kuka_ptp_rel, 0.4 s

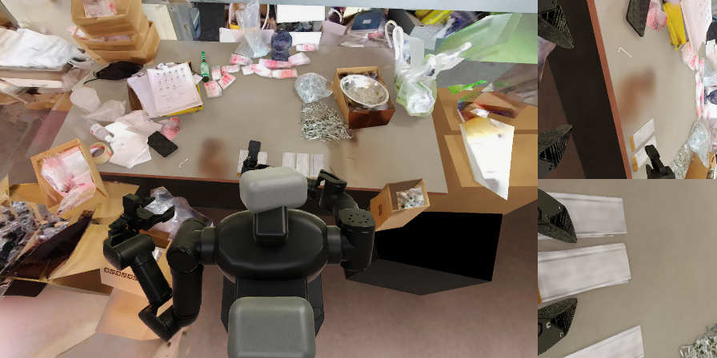R joints -52 -6 79 -83 -100 2 -86, 500 58 20, 57 -14 -81, -24 -97 0, 70. L joints 33 8 60 -140 2 45 -77, 268 436 142, 75 -34 -58, -40 -92 2, 92. Camera -192 -2 1231, 46 1 -89, -1 -100 -1

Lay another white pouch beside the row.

R: PTP_REL {A1 -0.33, A2 0.69, A3 0.03, A4 3.57, A5 -0.07, A6 0.52, A7 2.71}
R: GRIP(70.4)
